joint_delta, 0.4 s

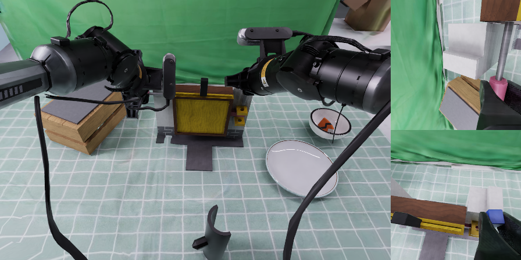R joints 31 99 -78 -40 27 49, 444 -97 214, 75 10 -65, 12 -99 -1, 16. L joints -26 102 -82 24 38 53, 455 147 169, 63 -1 -78, -78 2 -63, 19. Camera 12 29 517, 69 -2 -73, 1 -100 3

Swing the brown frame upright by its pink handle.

R500500500500500500485 L498507493515496483481
